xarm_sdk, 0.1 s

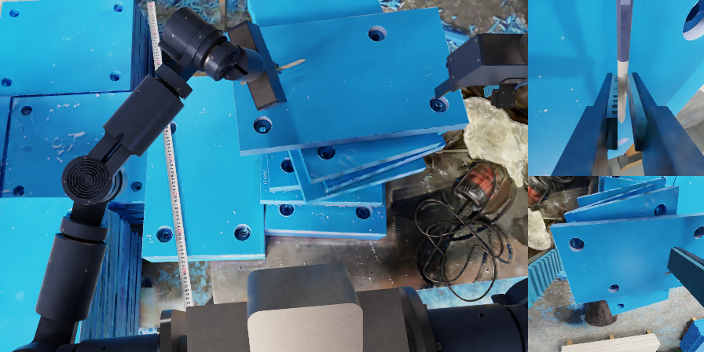R 377 -309 585, 16 15 -97, 0 99 15, 79. L 570 -23 364, 42 -31 -85, 90 28 34, 8. Camera 45 33 1269, 30 -1 -95, -8 -100 -1
right.set_servo_cartesian([376.6, -309.1, 585.3, 171.0, 9.3, 178.8])
right.set_gripper_position(734)
left.set_servo_cartesian([570.2, -23.4, 364.2, 158.4, 23.6, 98.5])
left.set_gripper_position(71)

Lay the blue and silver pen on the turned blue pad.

right.set_gripper_position(736)
left.set_servo_cartesian([570.9, -23.8, 352.9, 158.4, 23.6, 98.4])
left.set_gripper_position(26)
